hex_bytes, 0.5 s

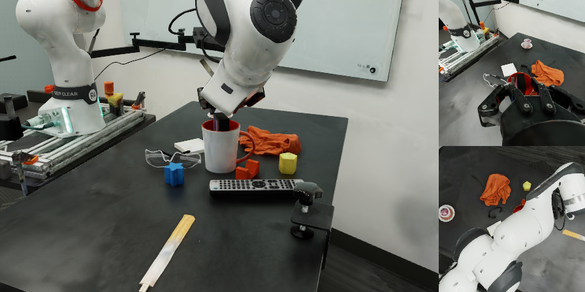R 9 231 777, -19 61 77, 97 1 24, 48. Camera 387, 0 38 92, 100 0 0

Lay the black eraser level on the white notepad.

7827DC8F27F47FE80972D
